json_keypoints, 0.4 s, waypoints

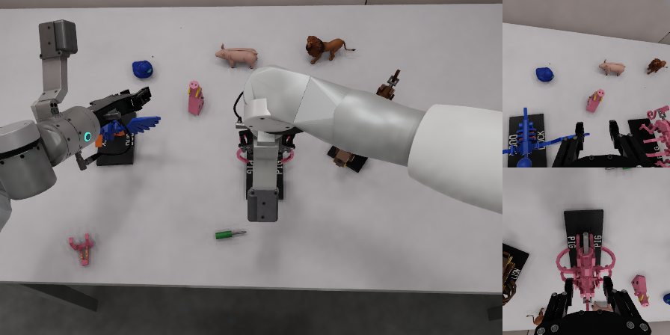R 500 -33 152, 20 -1 -98, 4 100 0, 39. L 590 187 197, 73 -33 -60, -12 -93 36, 33. Camera 156 -5 848, 41 0 -91, -3 -100 -1
{"right": {"points": [475.9, -32.3, 270.0, 498.9, -62.6, 152.5, 501.3, -4.0, 152.4]}, "left": {"points": [502.2, 226.6, 268.9, 586.4, 162.6, 206.3, 592.8, 212.0, 187.2]}}

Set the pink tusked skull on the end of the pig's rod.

{"right": {"points": [475.8, -32.2, 269.9, 498.9, -62.7, 152.5, 501.3, -3.8, 152.4]}, "left": {"points": [589.1, 145.7, 215.7, 645.3, 95.3, 118.8, 662.5, 144.7, 117.3]}}
